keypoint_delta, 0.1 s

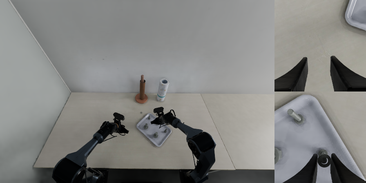R 177 875 440, -10 92 37, 97 1 25, 19. L -121 816 360, 18 89 41, 92 0 -40, 32. Camera 952, 0 75 66, 100 0 0

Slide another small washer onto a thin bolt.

R500510500504500500496500497 L500500500504500498495500502
